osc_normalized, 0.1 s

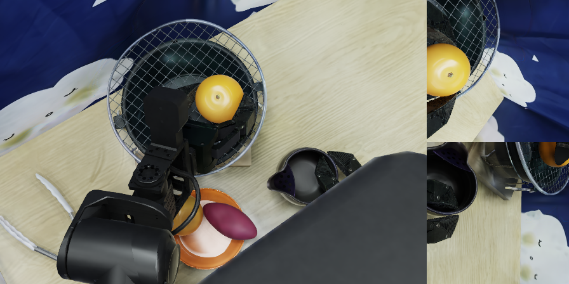R 146 -213 107, 72 -13 -68, -11 -99 8, 11. L 331 -114 195, 42 -71 -56, -72 -64 27, 74. Camera 159 16 1007, 13 -8 -99, -53 -85 0

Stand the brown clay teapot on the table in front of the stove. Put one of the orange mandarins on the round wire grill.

[0.000, 0.000, 0.000, 0.000, 0.000, 0.000, 1.00, -0.003, 0.000, -0.001, 0.001, 0.006, 0.001, -0.93]
